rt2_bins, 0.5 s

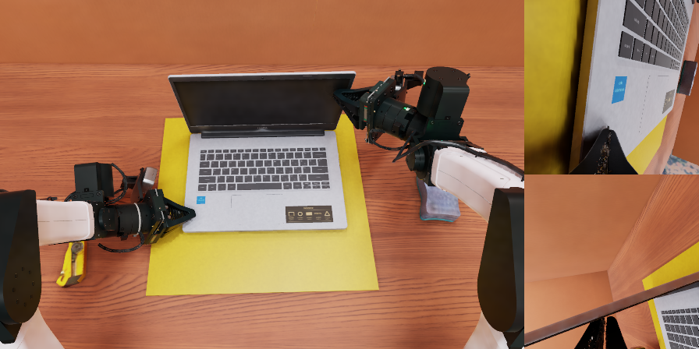R 516 -132 180, 63 73 -26, -21 -16 -96, 0. L 348 153 25, 31 -81 -51, 18 -47 86, 0. Camera 52 1 753, 47 1 -88, 1 -100 -1

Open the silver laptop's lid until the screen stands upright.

0 127 128 128 129 128 128 255 128 128 128 128 128 128 255
